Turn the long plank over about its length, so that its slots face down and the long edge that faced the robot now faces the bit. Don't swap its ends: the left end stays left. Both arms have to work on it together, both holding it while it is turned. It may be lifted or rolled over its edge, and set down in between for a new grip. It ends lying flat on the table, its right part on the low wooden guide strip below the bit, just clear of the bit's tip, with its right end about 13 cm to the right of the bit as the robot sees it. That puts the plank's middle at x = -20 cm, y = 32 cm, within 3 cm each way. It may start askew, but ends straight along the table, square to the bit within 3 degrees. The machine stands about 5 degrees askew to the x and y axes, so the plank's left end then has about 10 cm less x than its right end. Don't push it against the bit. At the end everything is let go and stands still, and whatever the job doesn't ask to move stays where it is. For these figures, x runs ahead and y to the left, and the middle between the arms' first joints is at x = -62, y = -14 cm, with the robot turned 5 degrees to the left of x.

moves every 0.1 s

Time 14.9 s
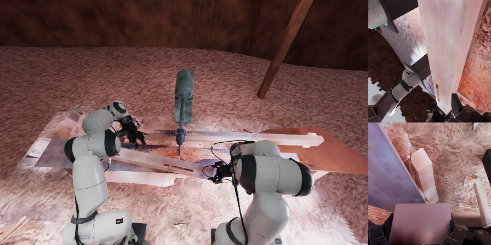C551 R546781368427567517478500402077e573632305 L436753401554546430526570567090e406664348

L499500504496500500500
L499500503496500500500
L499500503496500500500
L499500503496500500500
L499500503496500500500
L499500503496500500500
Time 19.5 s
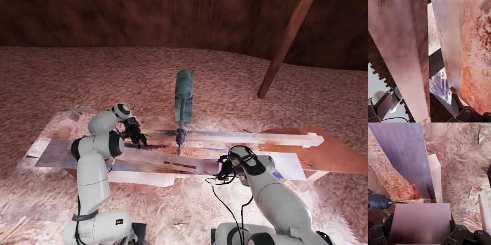C551 R549747361442577527480518404077e567626250 L439757400552541425526576559090e407672352

R497493501
R497493501
R497493501
R498494501
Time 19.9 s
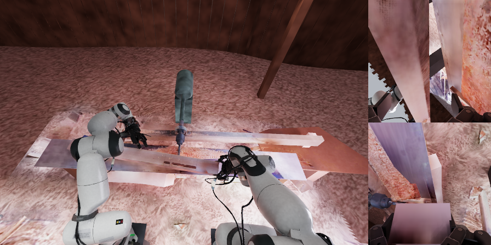C551 R549746361442577527480519404077e567626250 L439757400552541425526576560090e407671352

R498495501
R498497501
R498498501
R498499501
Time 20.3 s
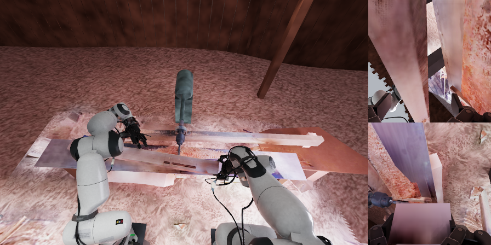C551 R549746361442576528480520404077e567626248 L439757400553541425526576560090e407671352

R498499501
R498499501
R498499501
R498499501
R498499501
R498499501
R498499501
R499499501
R499499502 L498503496491501503500
R499499502 L497505492483503505500
R499499502 L495506487473505507500
R499499502 L494509486468506507500
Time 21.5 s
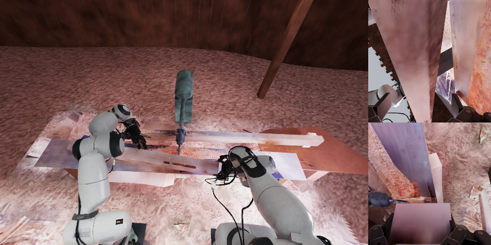C551 R549746361441576528480519404077e566626248 L438755396551530419522586546090e406677354

R499499502 L494512487469506507500
R499499502 L494513488472506506500
R499499502 L495510491480506505487
R499499502 L495505494486505503487
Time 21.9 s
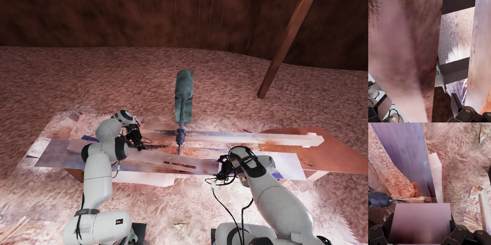C551 R549746361441576528480519404077e566626248 L437759392547509412519596520083e406694359

R500499502 L496500498493504502460
R500499502 L497496501497504502460
R500499502 L498495501499503501460
R500499502 L498495500499503501465
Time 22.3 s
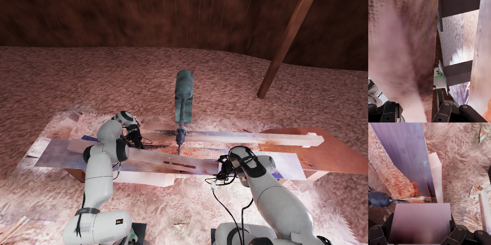C551 R549745361441576527480519404077e566626248 L437759392546506411518597516050e406699359

R500502502 L500494504498503501473
R500505501 L501489508497503502473
R501509501502500502490e499497511 L501479511499502502473
R501512500504499503490e500496515 L501470513501502502490
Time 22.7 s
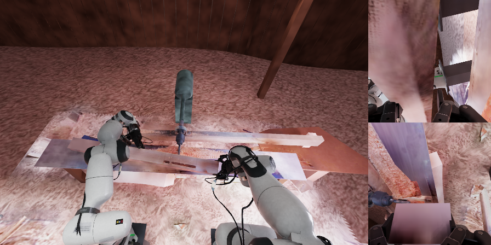C551 R548745362441575529479520404077e567626248 L437758393546507411518597517050e406700359

R501516500509497505490 L500460513506501502490
R502521498513495507490 L499450512510500503490
R501525497518493509490 L497442508517499502490
R501529495522491509490 L494435503522499501490
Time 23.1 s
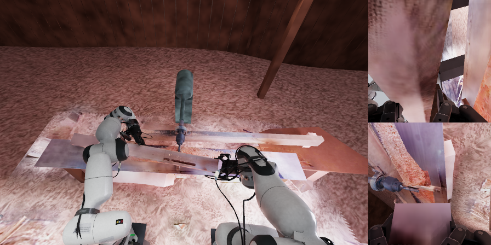C551 R548742365433563540479535409077e568626250 L438754399548519415518593531050e406693358

R498533494527488510490 L488432496529498501490
R495536493531485510490 L483432490534498502490
R492539494535482508490 L478436484539497501490
R492543495537481507490 L475442480541496500490
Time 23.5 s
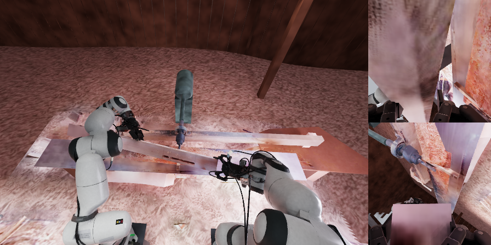C551 R545738366419533549482566427077e573625263 L436743403551546428521575563050e407665348

R492545498538479504490 L474452478543494499490
R492547500538478502490 L473460478544494497490
R492549501538477499490 L472469480545493496490
R492548501537476498490 L473472483546494493490
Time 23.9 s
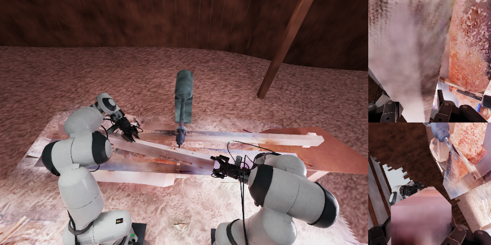C551 R540739369409507540491592462077e577628292 L430738401556570456519540589050e409639325

R491546498537474496490 L474473485547495492490
R490543495537472494490 L474473487549496492490
R490541494538471492490 L475471490550496493490
R490539493538471490490 L475468492552497493490
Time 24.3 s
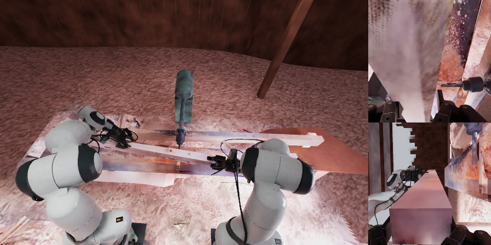C551 R536742373401500517500600504077e578636312 L424740397564576492515497599050e411628304

R490539493538472488490 L476465495553498493490
R489540492538473486490 L476463498554498494490
R489541493538476485490 L476462501555499495490
R488544493538479484490 L475461503556499496490
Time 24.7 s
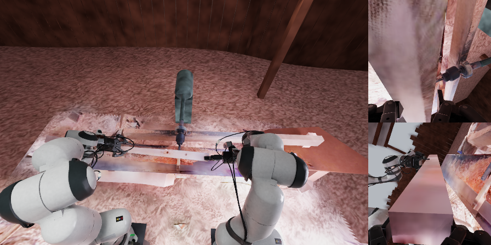C551 R532742377400509496506589546077e577638315 L419742394569567529508454588050e412624289

R487545493538481483490 L474460506557499497490
R487544492539482482490 L474458508557499497490
R487543492540484480490 L474456512558499498490
R488541493541485478490 L475453514558500497490
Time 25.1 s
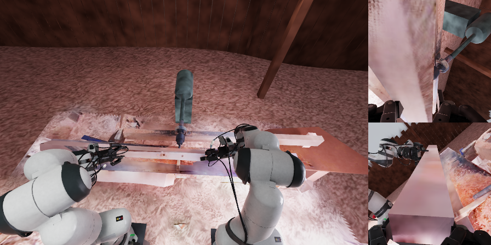C551 R527745381403524490507561579077e573637313 L413745390568545557503420560050e410624287

R489540494540488479490 L476453517556501497490
R490541494538491479490 L477456519553501498490
R492542492534494482490 L479460520547501498490
R494542492531497486490 L481464519542501498490
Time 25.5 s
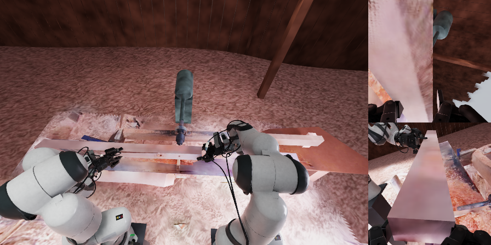C551 R523745384409541495506526596077e570632305 L408745390567518571500403525050e403628299

R495540492526498489490 L483469520536501497490
R496540492522499489490 L484473519531501497490
R497539491516499489490 L485479517524501495490
R498537491512498488490 L486483515520500494490
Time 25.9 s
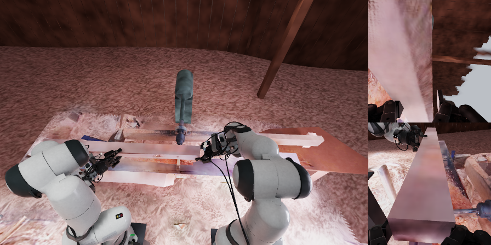C551 R521747386411545503507507599077e569630301 L406749391567503574497400507050e395635314

R499534490509498488490 L487484514516500494490
R500533490507498488490 L489485513514500493490
R501532489505499488490 L490485513513501493490
R501532489504499488490 L490485512513501493490
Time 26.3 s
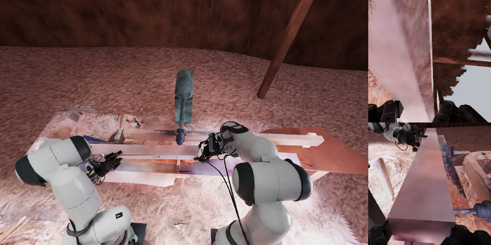C551 R519747386414550505507503600077e568629299 L404756392567499574493400505050e390643324

R501532488503499488490 L490483511512501493490
R501532489502499488490 L490483510512501493490
R502530489502499489490 L491481508511501494490
R503528490501498490490 L493480506511501495490
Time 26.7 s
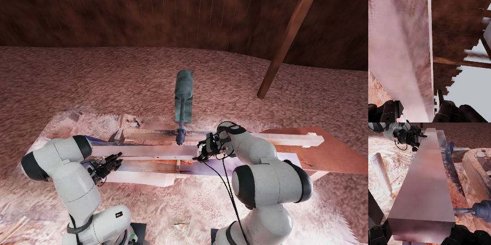C551 R517748387416554506507500600077e567628297 L403761393567495574488401504050e386650330

R503523492500498491490 L495486500508501496490
R503518493499499492490 L496494494505501497490
R503516494499499493490 L497501491503501497490
R502513495498499493490 L498507487501501497490
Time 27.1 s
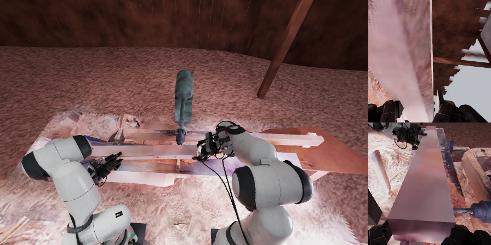C551 R517747388417556506507499600077e567628296 L403761393567493574487401502050e385651330

R502514495498499494490 L498507487
R502514495498499494490 L498508487
R502515495498499495490 L498508487
R502515495498500495490 L498508488
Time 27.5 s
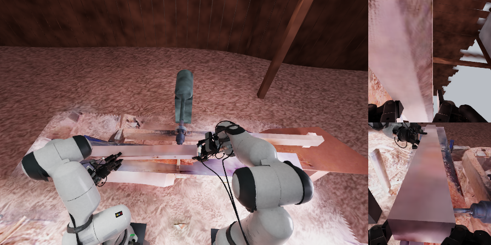C551 R517747388418556506506498600077e566628295 L403761393566492574486401501050e385652331

R502515495498500495490 L498508488
R502515495498500495490 L498508488
R502515495498500495490 L498508488
R502515495498500495490 L498508488
R502514495498500496490 L498507488
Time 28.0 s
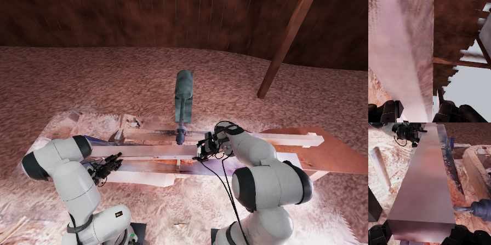C551 R517748387419558506506499600077e566628295 L403761392566492575486401502050e384652331

R502511495498500497490 L498506489
R501508496 L498505490
R501506498 L498503491
R501504498 L498503491
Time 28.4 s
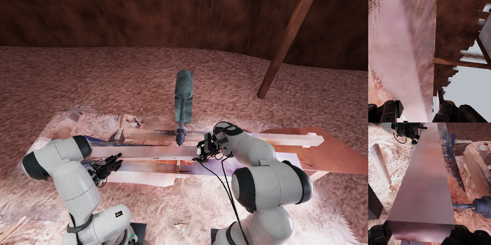C551 R517750387420560506506499600077e566628295 L403762392566492575486401502050e384653331

R501504498 L498503491
R501504499 L498503491
R501504499 L498503491
R501504499 L498503491
R501504499 L498503491
R501504499 L498503491
R501504499 L498502491
R501504499 L498502491
R501504499 L498502491
R501504499 L498504491501503499540
R501503499 L499506491502503499540
R501503499 L499509490500504499540
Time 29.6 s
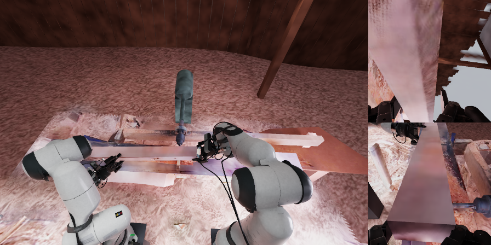C551 R518750386420560505506500600077e566628295 L403763390566492574485401503067e384653332

R501502500 L498509492499503500529
R501502500 L498504492495504501517
L498500491490505502500
L497497487485506503500
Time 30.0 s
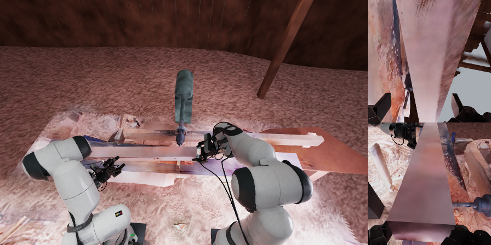C551 R518750386420560505507501600077e566628296 L403767387567496574482402511090e383654332

L497492484481506504500
L497489482478506506500
R500498501 L499485482477506507500
R500504501 L501474487478505506500
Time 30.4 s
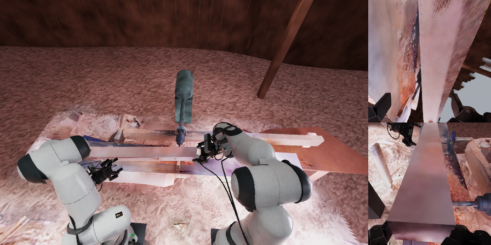C551 R518751386420560505507501600077e566628296 L401769382571514569485407534090e388646325

R501511500501499502490 L502467491479505505500
R502527499501499504490 L501459496480505505500
R504543498502499506490 L500455498482505505500
R505556498502499507490 L499452501484504505500
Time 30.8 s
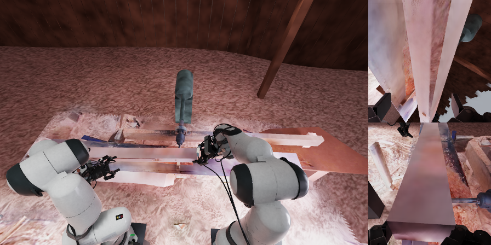C551 R518757385420559505507501600077e566630301 L400762380574531560489418556090e396634312

R505564497502499508490 L499452502486504504500
R504562499501499508490 L499456502488503504500
R503556501502499508490 L499460502490503504500
R502545503502499507490 L500466502493503504500
